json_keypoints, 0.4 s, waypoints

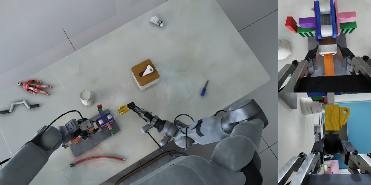R 382 -82 107, 88 48 2, 0 -4 100, 29. L 375 110 110, 2 -50 -86, -100 -4 0, 34. Camera 143 0 1365, 21 -12 -97, -48 -88 0
{"right": {"points": [276.7, -139.7, 103.8, 382.1, -81.2, 82.2, 382.0, -83.3, 131.1]}, "left": {"points": [371.9, 170.3, 213.7, 347.6, 108.6, 110.2, 401.5, 110.8, 110.2]}}

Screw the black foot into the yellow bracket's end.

{"right": {"points": [280.3, -137.7, 137.0, 375.2, -78.5, 88.8, 387.2, -79.8, 129.3]}, "left": {"points": [371.1, 170.5, 213.4, 364.2, 109.5, 109.8, 384.2, 110.2, 109.9]}}
